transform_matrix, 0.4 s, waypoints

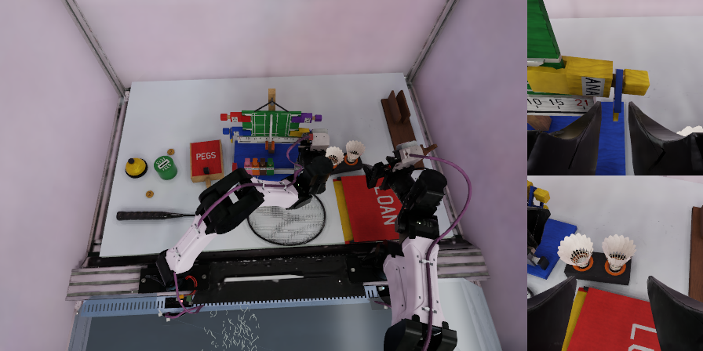R 261 -291 189, 95 27 -17, 27 -96 0, 70. L 385 -116 127, 100 -4 -4, -4 -100 -1, 24. Camera -184 38 978, 47 -1 -88, -4 -100 -2
right matrix: 0.163 0.270 0.949 0.261 0.047 -0.963 0.266 -0.291 0.985 0.001 -0.170 0.189; gripper: 0.070
left matrix: 0.043 -0.044 0.998 0.385 -0.009 -0.999 -0.043 -0.116 0.999 -0.007 -0.043 0.127; gripper: 0.024

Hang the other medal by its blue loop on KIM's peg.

right matrix: 0.162 0.259 0.952 0.261 0.046 -0.966 0.255 -0.291 0.986 0.002 -0.169 0.189
left matrix: 0.070 -0.045 0.997 0.385 -0.034 -0.999 -0.042 -0.116 0.997 -0.031 -0.071 0.120
